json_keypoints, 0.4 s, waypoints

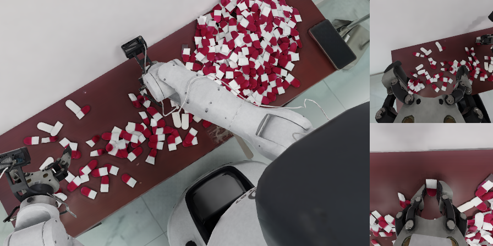R 560 1 21, 48 4 -88, 1 -100 -4, 26. L 451 354 215, 78 -19 -59, -23 -97 1, 120. Camera 210 90 1037, 15 -9 -98, -53 -85 0
{"right": {"points": [502.7, -3.4, 125.9, 559.8, 23.7, 21.4, 560.3, -22.1, 19.8]}, "left": {"points": [357.1, 377.4, 286.1, 434.9, 286.1, 215.9, 467.7, 422.4, 215.0]}}

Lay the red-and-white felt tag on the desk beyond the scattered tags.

{"right": {"points": [503.7, -2.7, 119.2, 560.7, 18.7, 14.3, 561.0, -16.3, 13.1]}}
